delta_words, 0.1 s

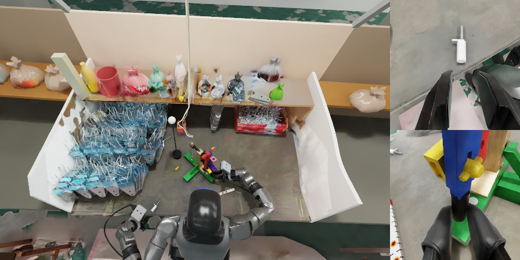R 102 1057 416, -92 37 11, 18 16 97, 15. L -233 1067 212, 37 73 57, 84 0 -55, 25. Camera 1120, 0 83 56, 100 -1 0

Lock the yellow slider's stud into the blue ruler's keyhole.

R right 1 away 1 tipaway 0 close 15 L left 2 near 1 ccw 1 close 1
